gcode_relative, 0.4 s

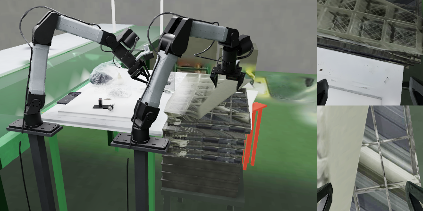R 349 -511 157, 37 0 -93, -12 -99 -5, 92. L 286 -167 182, 20 -68 -71, -96 -29 0, 98. Camera -901 -545 552, 89 25 -37, 27 -96 1

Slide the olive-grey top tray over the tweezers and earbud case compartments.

T1 G91 G1 X-1.2 Y-0.9 Z-2.5 A0.1 B0.4 C-0.4 S97.8
T2 G91 G1 X0.0 Y0.0 Z0.0 A0.0 B0.0 C0.0 S98.1
